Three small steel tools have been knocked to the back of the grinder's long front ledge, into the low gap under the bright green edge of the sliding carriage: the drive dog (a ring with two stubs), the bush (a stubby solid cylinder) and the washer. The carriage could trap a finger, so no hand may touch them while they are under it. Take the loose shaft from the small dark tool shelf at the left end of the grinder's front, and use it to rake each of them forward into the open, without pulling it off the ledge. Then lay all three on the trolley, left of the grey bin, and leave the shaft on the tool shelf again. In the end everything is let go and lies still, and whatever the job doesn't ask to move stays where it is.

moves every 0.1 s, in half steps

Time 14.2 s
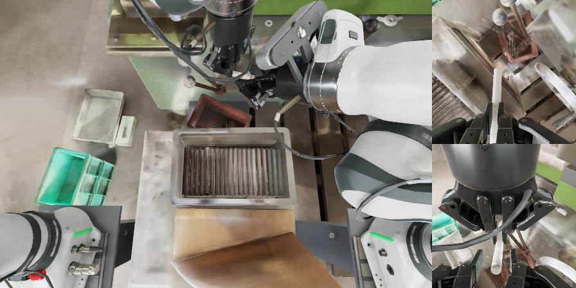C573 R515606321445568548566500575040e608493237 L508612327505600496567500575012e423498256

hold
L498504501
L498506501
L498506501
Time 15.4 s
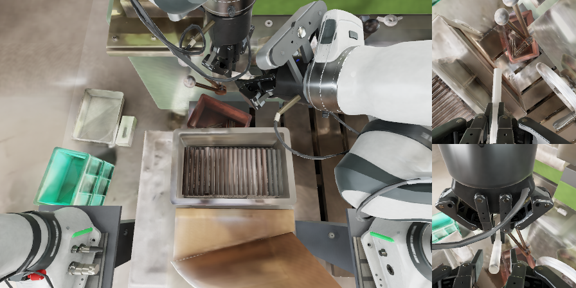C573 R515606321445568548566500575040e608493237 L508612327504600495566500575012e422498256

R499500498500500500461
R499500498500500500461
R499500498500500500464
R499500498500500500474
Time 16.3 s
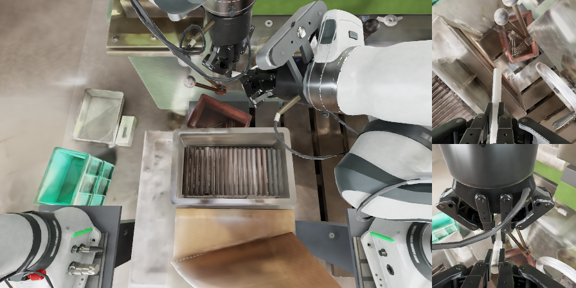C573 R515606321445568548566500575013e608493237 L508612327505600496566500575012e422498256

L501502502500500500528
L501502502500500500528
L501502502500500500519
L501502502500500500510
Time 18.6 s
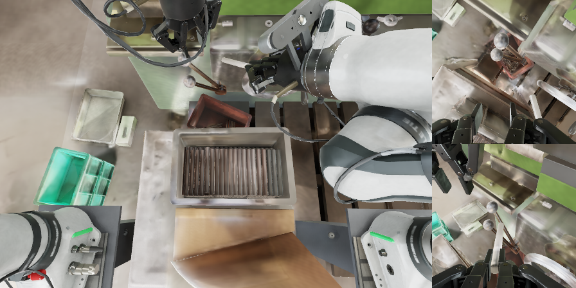C573 R520611331452570552575501567013e603494243 L487605338504600507586493551040e410494250

R494544591501518498490 L394494506521540502500
R494544591504520499490 L394494506521540502500
R494544593504522499490 L422494496515528502500
R494544591506526498490 L451494488509516502500
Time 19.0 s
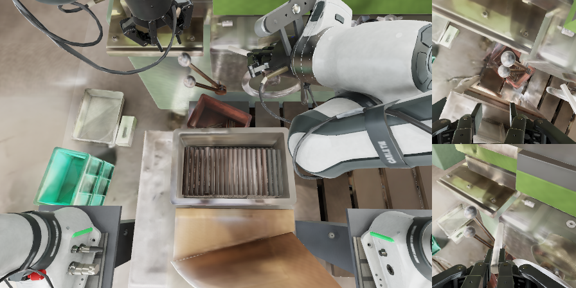C573 R522616343459571558583502556013e596497252 L474605341505599514593491536040e403493245

R487534568506516498490 L475492484507508502500
R488532563506516498490 L488494487505506503500
R493530564505518496490 L491496488504504501500
R499526565507520496490 L491496488
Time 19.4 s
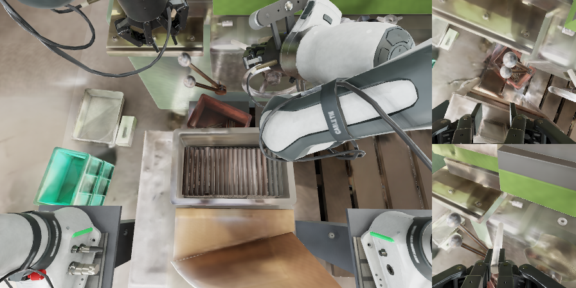C573 R523621350466571562589503546013e589501258 L473605340505599515594491533040e401493244

R493518552507512496490 L492496488
R492518548507510496490 L493494489
R496516545507508496490 L496496495
R499514544507508496490
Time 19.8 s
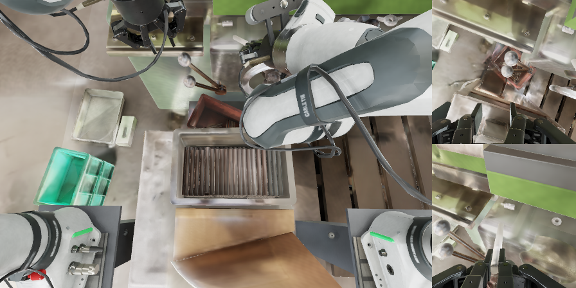C573 R523623355470570565592503539013e585504261 L472604339505599516594490532040e399493242

R498512540507508496490
R498512538507508494490e458522505
R497512536507506494490e457522501
R495510535507506494490
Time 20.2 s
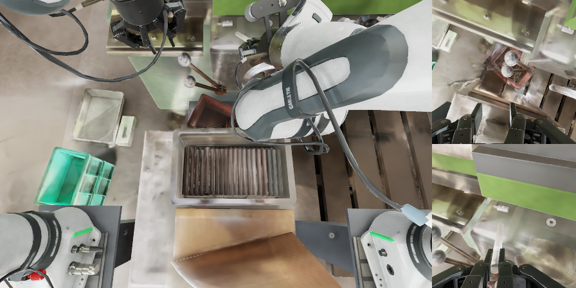C573 R524624358474570567594502534013e581506262 L472604339505599516594490532040e399493242

R494510531505504496490
R492508525
R494506522
R495502518
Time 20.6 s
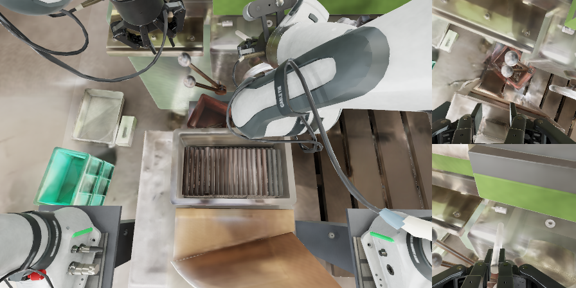C573 R523625360475569568594501533013e579507262 L472604339505599516594490532040e399493242

R496502516
R495502514
R495502514
R495502512
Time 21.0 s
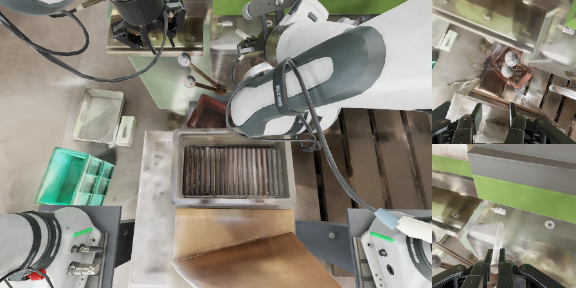C573 R523625361476569568594501533013e579507262 L472604339505599516594490532040e399493242

R496502509
R497500505
hold
L502496501
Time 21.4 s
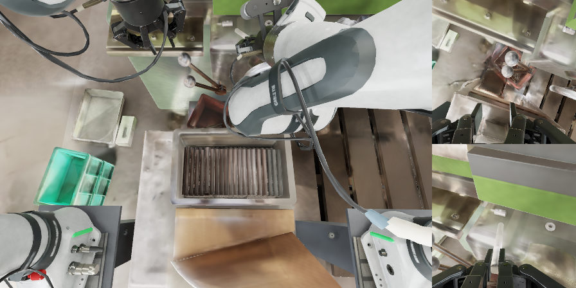C573 R523626362476569569594500533013e577508263 L472604339505599516594490532040e399493242

L502496501
hold
hold
hold
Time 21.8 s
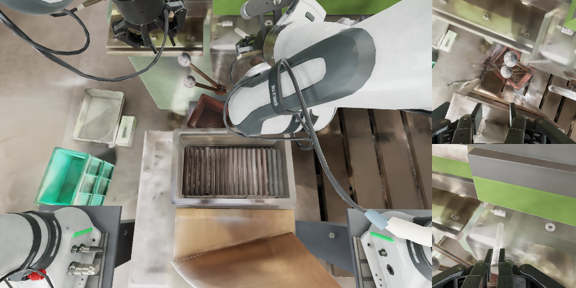C573 R523626362476568569595500533013e577508263 L472604339505599516594490532040e399493242

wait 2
R492506523
R482510546498500499490
R472516566
R467522577
R467524577
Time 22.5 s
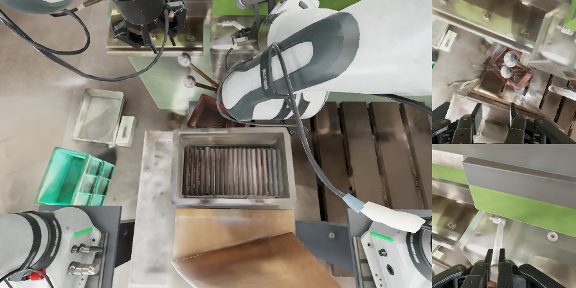C573 R520626370476568569595501532013e575511265 L472604339505599516594490532040e399493242

R470526572
R473528559
R478528548e470532519
R483528536
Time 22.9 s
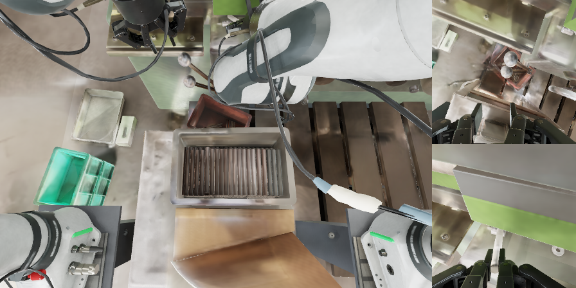C573 R517629378477568569595500532013e571516269 L472604339505599516594490532040e399493242

R484526525
R484524519
R485524514
R488520509
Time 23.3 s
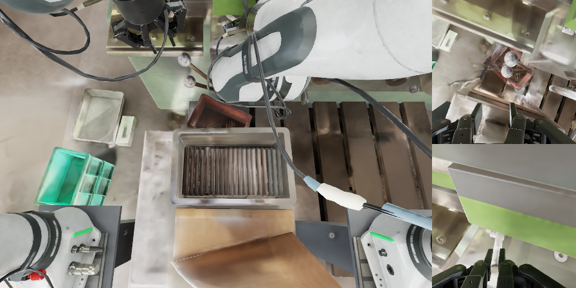C573 R516631381477568570595499532013e569518270 L472604339505599516594490532040e399493242

R491516506
R493512506
R495508505
R494508493494498502490
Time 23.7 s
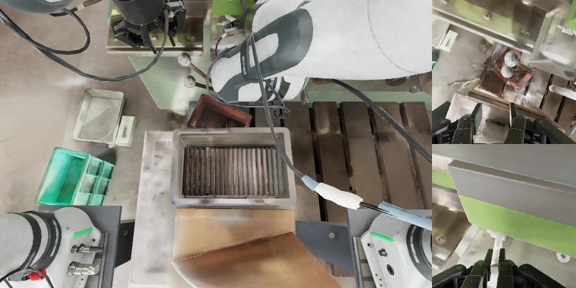C573 R516632381477568569595499533013e568519271 L472604339505599516594490532040e399493242

R497508482494500500490
R500506471
R500502463
R504502455494500500490
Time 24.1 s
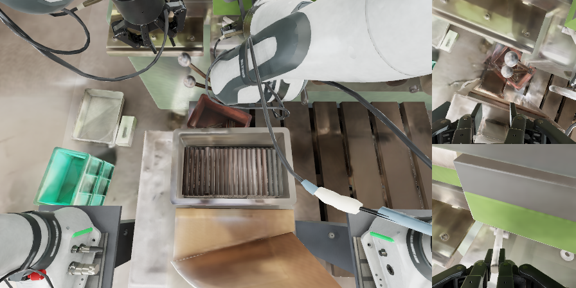C573 R514633379476569568594499534013e568519270 L472604339505599516594490532040e399493242

R509500450494502500490
R514496446494502500490
R516494444494502500490
R517490441
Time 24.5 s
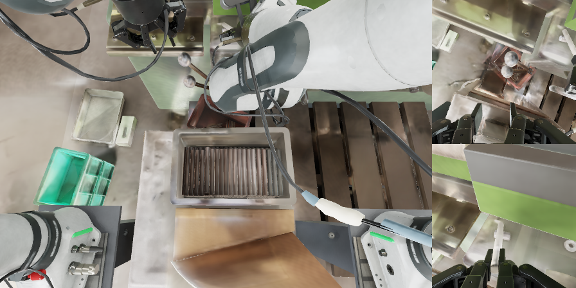C573 R513634375476570567594500534013e567518268 L472604339505599516594490532040e399493242

R517490441
R520490443e507470457
R520488443496504499490e506472455
R518490452
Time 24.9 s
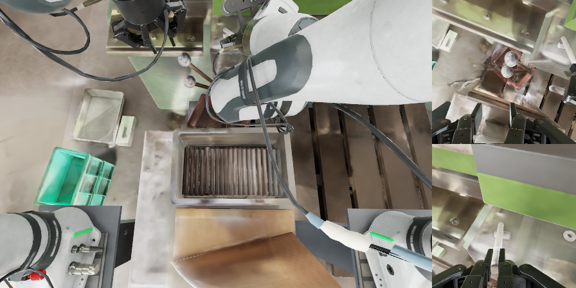C573 R514633370477571566594499534013e567516264 L472604339505599516594490532040e399493242

R515492463
R519468472
R523444479
R537440475
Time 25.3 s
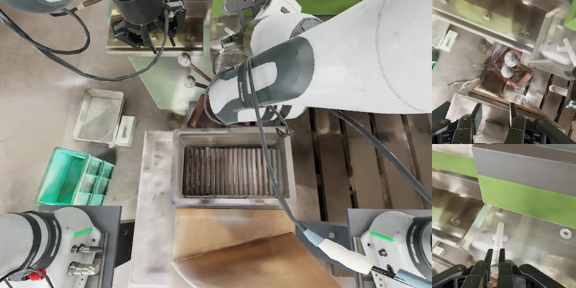C573 R515630369478571567595499532013e567514261 L472604339505599516594490532040e399493242

R543446469
R551462465496496499490
R547478468495496497490
R543486469495496497490
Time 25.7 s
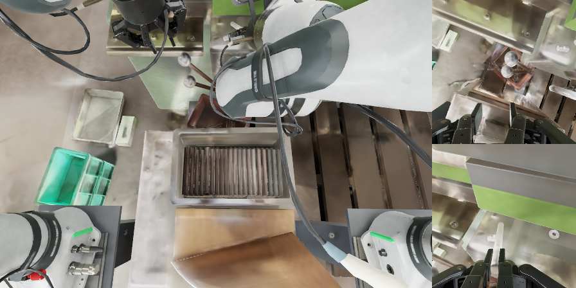C573 R520625367478571567595500531013e572510258 L472604339505599516594490532040e399493242

R536488474495496497490
R532488475498494499490
R529488478498494499490
R529486478e537474490
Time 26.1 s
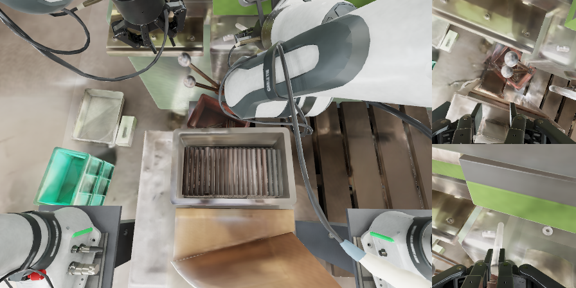C573 R523625366478572566595500532013e574508258 L472604339505599516594490532040e399493242

R529484478
R527484476
R522486475
R517488479
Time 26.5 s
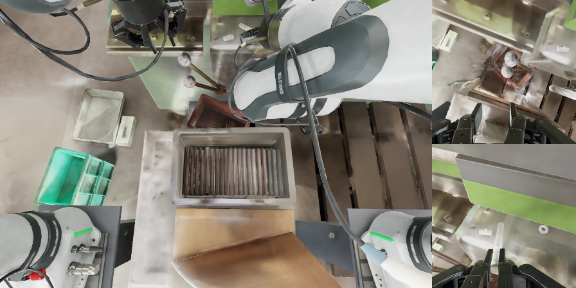C573 R526624366478572566595499532013e576507258 L472604339505599516594490532040e399493242

R512488482
R510488485
R510488485
R510490485
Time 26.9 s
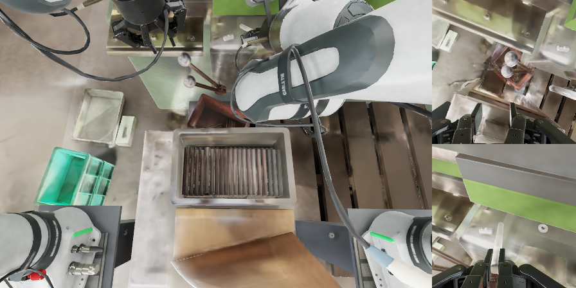C573 R526624365478572566595500532013e577506257 L472604339505599516594490532040e399493242

R509490487
R506492490
R503494495
hold
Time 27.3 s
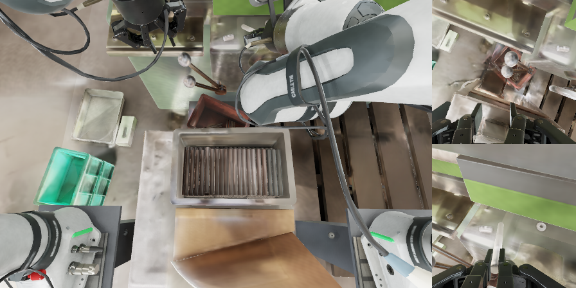C573 R527622363477572565595500533013e579505257 L472604339505599516594490532040e399493242

hold
R499502502
R499504502
R499504502
R499504502
R499504502
R499504502
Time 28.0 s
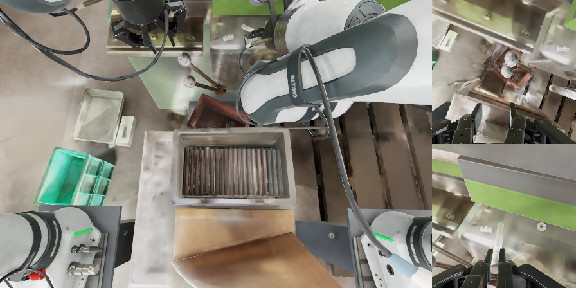C573 R527622363477572565594500533013e580504256 L472604339505599516594490532040e399493242

R499502502
R499502502
R521492486499492498490 L500500500500500500509
R542480470497482497490 L500500500500500500509
R564468454493476496490 L500500500500500500507
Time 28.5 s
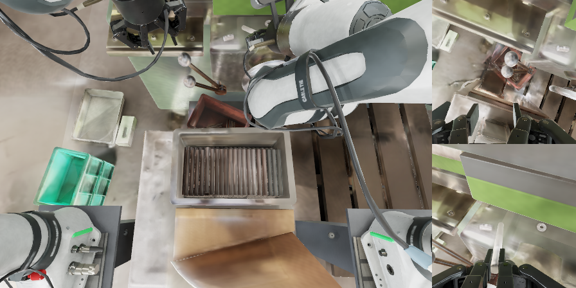C573 R529622362475572564593498538013e583503257 L472604339505599516594490532049e399493242

R579454441491474496490
R582444430489472497490
R580446420487470497490
R578448414485470498490
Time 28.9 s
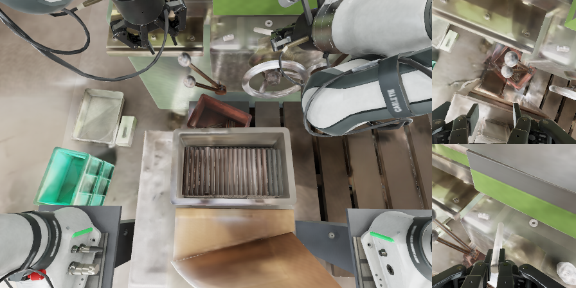C573 R539616357468575558585496552013e600497253 L472604339505599516594490532049e399493242

R583452415485472498490
R588454418485474498490
R579454418485474498490
R572456420485476500490
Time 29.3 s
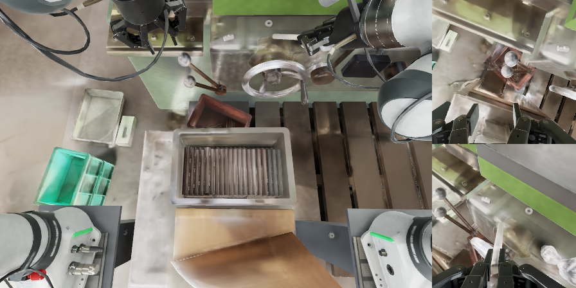C573 R553610348464578550578496562013e622494243 L472604339505599516594490532049e399493242

R570456423485476500490
R575460432488484501490
R583464438490492501490
R590470451492504500490 L515512510507512504500
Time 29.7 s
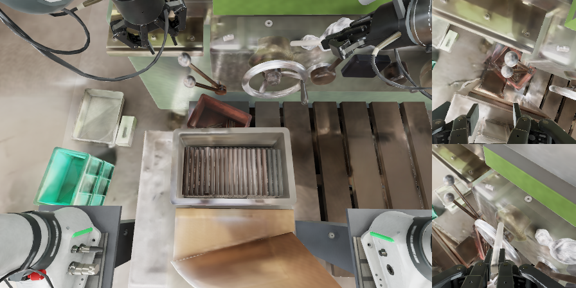C573 R562606341462581544574498567013e640497232 L472604339505599516594490532049e399493242

R596476457492514500490e583546388 L531524521517524508500
R597482469494528500490e547538392 L546534533524536510500
R595486476492538502490 L556546539525542510500
R595492482492548502490 L561554541525544510500
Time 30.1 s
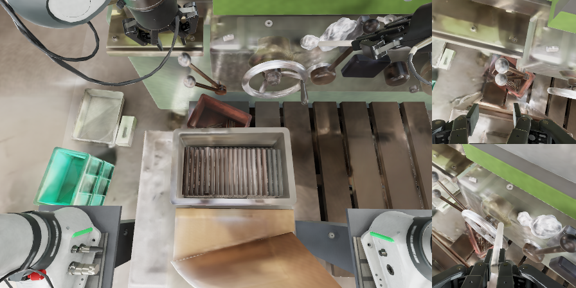C573 R578603338469582547583499556013e646501216 L477606343502596526598493517049e403493245

R594496489492552502490 L562556545527546509500
R593498493492554500490 L567556548527544509500
R596500495492556500490 L573554548525540508500
R596500495494556500490 L580552549524534506500
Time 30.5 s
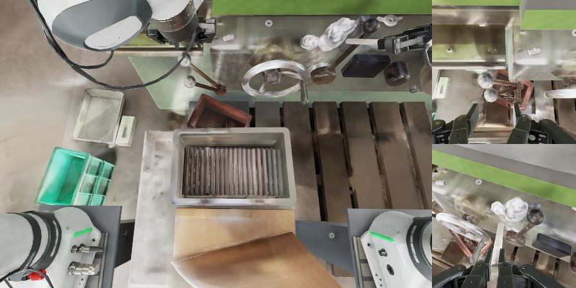C573 R592603338482584552595501531013e640502206 L486613348504592539600498495049e410494251

R596500495494556500490 L585550552521528502500
R599502498494554500490 L588550550518522499500
R600504502496554499490 L590550550516518498500
R600510510498546501490 L592550549514512496500
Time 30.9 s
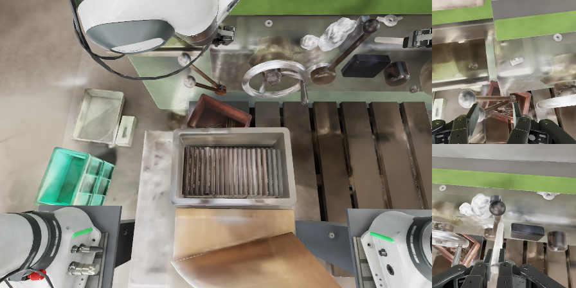C573 R606603338497584554600500506013e631501202 L496618354507588547599501484049e419498258

R597518515500540500490 L594550549514506496500
R590530527502528501490 L593554551514498496500
R583538538506520500490 L589558554515492496500
R575550548509510502490 L573566561514480496500
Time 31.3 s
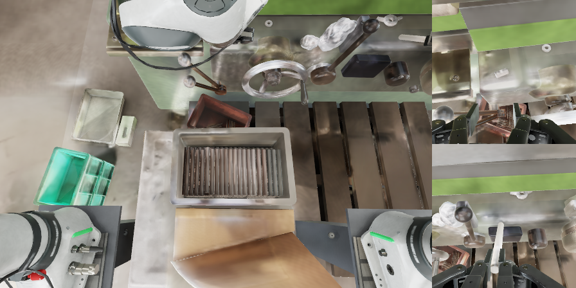C573 R619605341504583556600500493013e624498204 L506622359507584553599501485049e427502264

R569558556511502501490 L557570565514470498500
R567562565511496501490 L536568565515460500500
R567564571511494501490 L525564562515456500500
R549550559506494500490e491490666 L518546545511470501500
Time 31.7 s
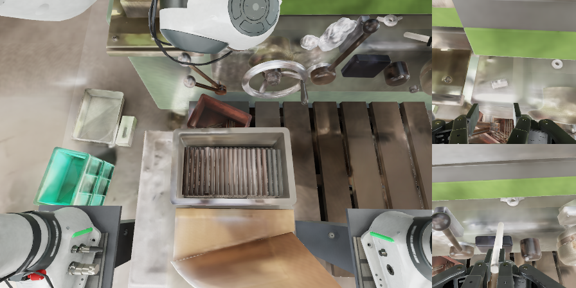C573 R628613347503578563600501494013e616493227 L511631368496581559600501506049e439510269

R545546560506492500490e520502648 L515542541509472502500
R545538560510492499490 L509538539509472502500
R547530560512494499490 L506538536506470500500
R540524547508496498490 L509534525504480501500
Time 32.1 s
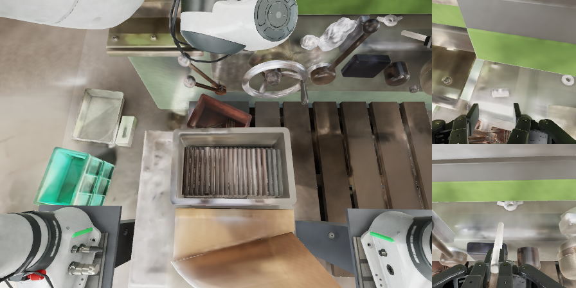C573 R633619352500575566600502498013e618494245 L511634373487578561598500521049e445515272

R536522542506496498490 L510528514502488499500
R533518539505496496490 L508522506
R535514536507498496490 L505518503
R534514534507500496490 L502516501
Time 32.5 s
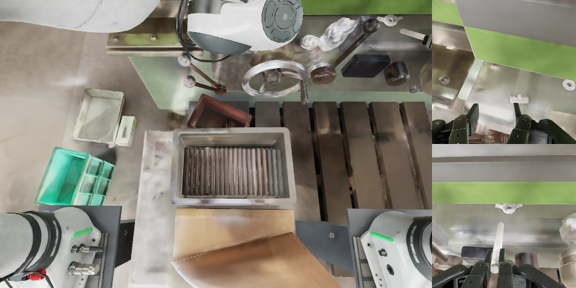C573 R635622355498574568600502501013e623495251 L512636374486578561597499524049e447517272

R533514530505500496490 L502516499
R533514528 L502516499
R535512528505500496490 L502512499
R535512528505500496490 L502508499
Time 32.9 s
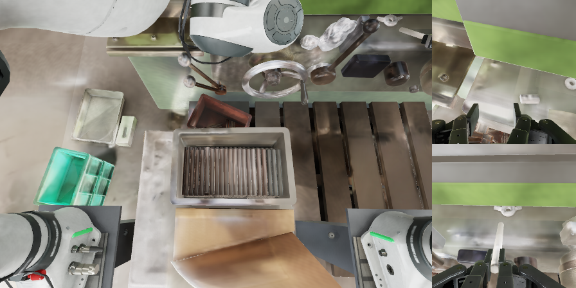C573 R637624358497572569600502502013e627497256 L512638374484578561597500525049e448518272

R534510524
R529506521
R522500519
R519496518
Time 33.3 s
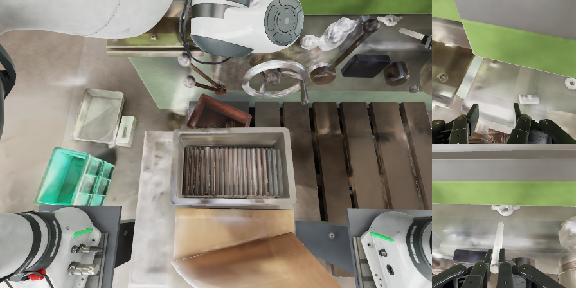C573 R638625358496572569600502503013e629498258 L513638374484578561597500525049e449519272

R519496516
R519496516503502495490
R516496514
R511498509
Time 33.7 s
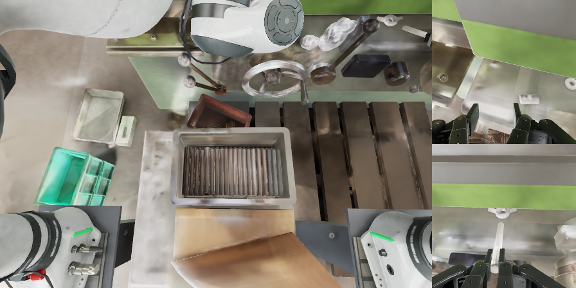C573 R640625360498571570600500502013e630498258 L513638374484578561597500525049e449519272

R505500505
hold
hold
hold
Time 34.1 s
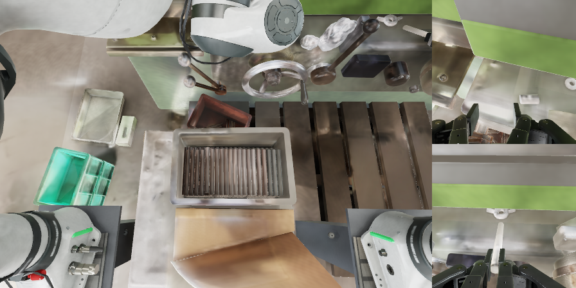C573 R640625360498571570600500502013e630498259 L513638374484578561597500525049e449519272

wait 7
R495500518500506500490 L521506509502500501500
R489504536498512501490 L542514518
R481510551496514501490 L563522526507500502500
R473518559492514500490 L576530535509500504500
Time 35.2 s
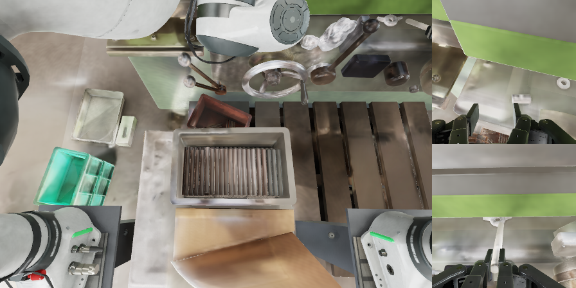C573 R640623365503570571600500495013e628499261 L517638375486577562597499523049e451521273

R473528561488514501490 L565540542510498506500
R475532561486514502490 L554544545508498506500
R478536556486512502490 L532544547505496505500
R482538548488510501490 L515540548505496505500
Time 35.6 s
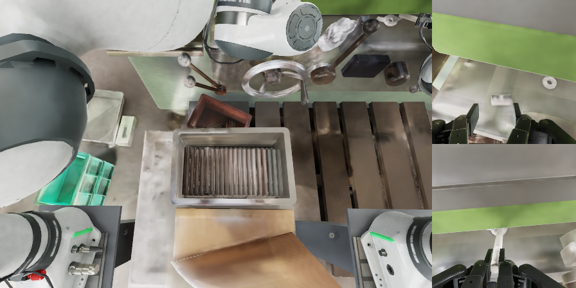C573 R637625373509572569599500487013e625500266 L524643379486576564597499523049e456528276

R489538536490506503490 L503536549503496503500
R495538526492504502490 L499534550
R502536516492502500490 L500526539
R505536511492500500490 L504518530
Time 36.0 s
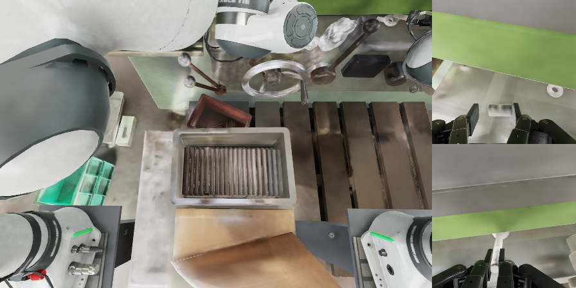C573 R636629377511573568599500484013e624502271 L523646384484575564597500524049e457532278

R500530506494498500490 L507514519
R499524504494498500490 L510510514
R499518502 L509510512
R496516501 L507510511
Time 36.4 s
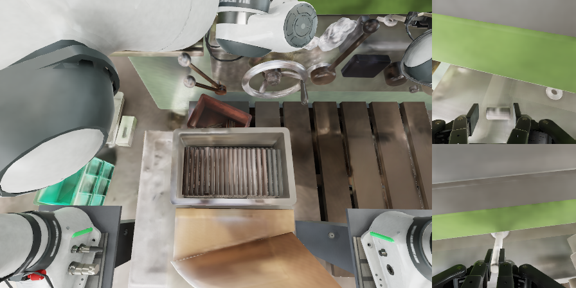C573 R637630378511573567599500484013e625503272 L523647385484575564597500524049e457533279

R496514501 L505510509
R496514501 L502508508
R495514489 L500504506
R493510475
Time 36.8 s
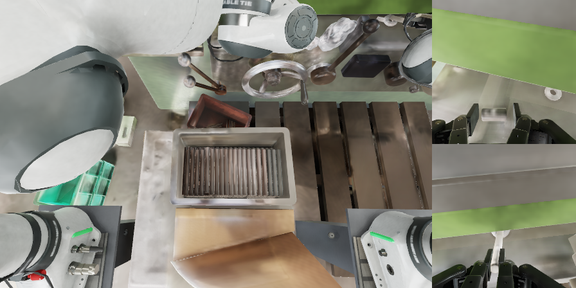C573 R636631378510574567599500485013e624504273 L524648386484575564597500524049e458535279

R494506464 L498496501
R493504452494500502490 L498496499
R492500446 L497498497
R491498438 L499498496
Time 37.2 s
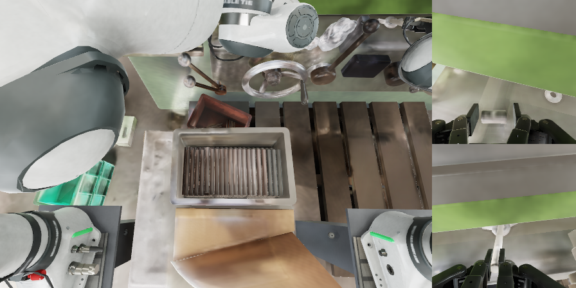C573 R636632376511574566599500485013e624503272 L524648387484574565597500524049e458535280

R490498432 L499500496
R489498430 L499500496
R487496429495500504490 L499498496
R485496431495500504490 L499498496
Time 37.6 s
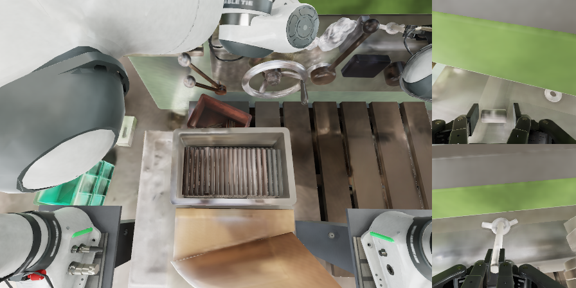C573 R636632369511575565599498485013e623502269 L524648386484575565597500524049e458536280

R485494431495500505490
R485494431495500505490
R486494433495500505490
R486494433497502505490 L498498499
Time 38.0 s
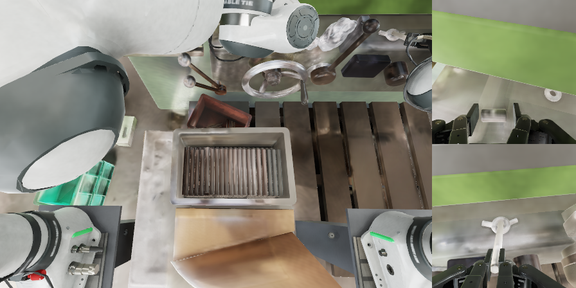C573 R635632363511576564599498485013e622500266 L524648386484575565597500524049e458536280

R487494445 L498498499
R488494458
R488470470
R485446477
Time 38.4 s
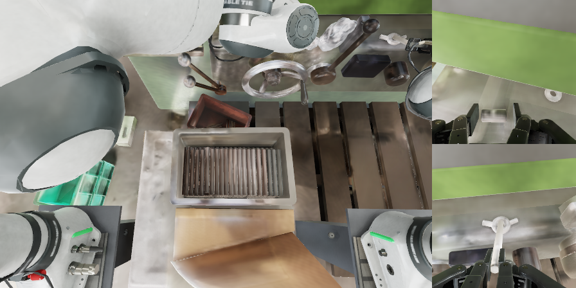C573 R634632359511576564599498485013e621499264 L524648386483575565597500524049e458536280

R486448479
R476448473
R466458468
R458466466
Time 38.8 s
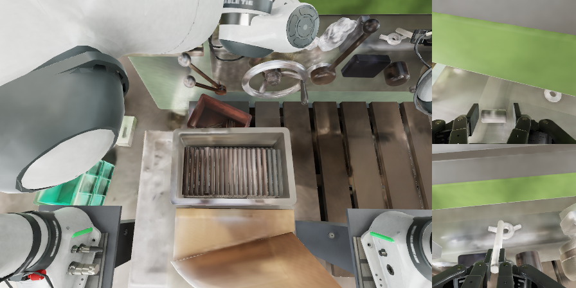C573 R631625359510576564599499486013e618496256 L524648386484575565597500524049e458535280

R469478469 L497500497
R471484471 L497500497
R474488472 L497502497
R474490474
